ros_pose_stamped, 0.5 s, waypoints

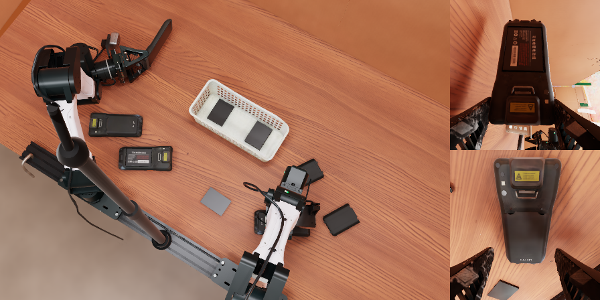R 191 -220 55, 0 0 -100, -87 -50 0, 71. L 395 336 70, 76 -65 -6, 1 -8 100, 74. Camera -54 -205 1394, 24 15 -96, 52 -85 0
right_pose: {position: {x: 0.1914, y: -0.2202, z: 0.0549}, orientation: {x: -0.865, y: 0.501, z: -0.001, w: 0.001}}
right_gripper: {position: 0.0714}
left_pose: {position: {x: 0.3952, y: 0.3359, z: 0.0702}, orientation: {x: 0.669, y: 0.287, z: 0.301, w: 0.616}}
left_gripper: {position: 0.0739}

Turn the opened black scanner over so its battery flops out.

right_pose: {position: {x: 0.1913, y: -0.2200, z: 0.0548}, orientation: {x: -0.865, y: 0.501, z: 0.000, w: 0.001}}
left_pose: {position: {x: 0.3922, y: 0.3360, z: 0.0663}, orientation: {x: 0.670, y: 0.267, z: 0.297, w: 0.626}}
left_gripper: {position: 0.0534}
